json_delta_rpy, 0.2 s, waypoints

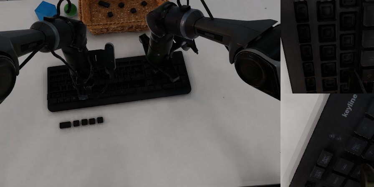R 394 -66 34, 1 0 -100, -89 -45 -1, 3. L 371 143 35, -3 2 -100, -100 -4 3, 30. Camera 7 26 684, 44 -5 -90, -11 -99 0

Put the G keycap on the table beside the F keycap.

{"right": {"position": {"x": 0.0, "y": -1.8, "z": -29.0}, "rotation": {"roll": 0.3, "pitch": 0.1, "yaw": 0.1}}, "left": {"position": {"x": 2.8, "y": -1.8, "z": 2.1}, "rotation": {"roll": -0.2, "pitch": -0.7, "yaw": -0.1}, "grip": 0.31}}
